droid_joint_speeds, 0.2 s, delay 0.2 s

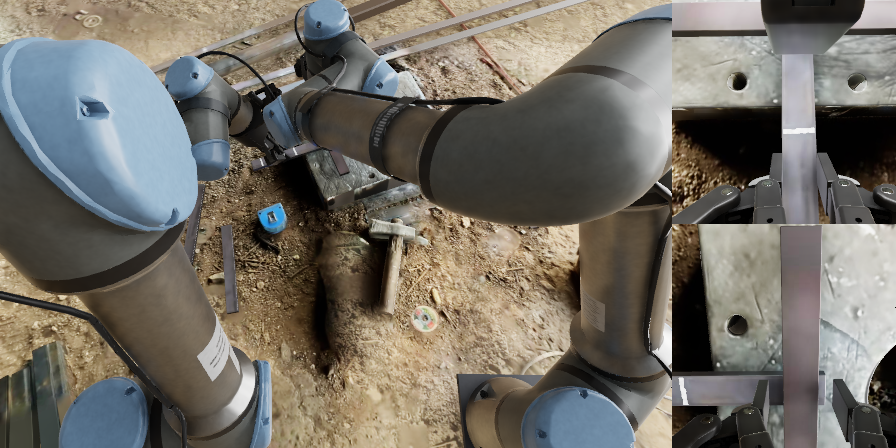R joints -50 -127 -87 -55 90 17, 603 37 96, -1 0 -100, 39 -92 0, 46. L joints -81 -113 -120 -30 66 74, 556 143 89, 16 -39 -91, -92 -38 0, 25. Camera 56 11 831, 40 0 -92, 2 -100 1

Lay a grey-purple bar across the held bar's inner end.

[-0.02, 0.19, -0.24, 0.29, -0.12, 0.34, 0.48, 0.00, 0.00, 0.00, 0.00, 0.00, 0.00, 1.00]
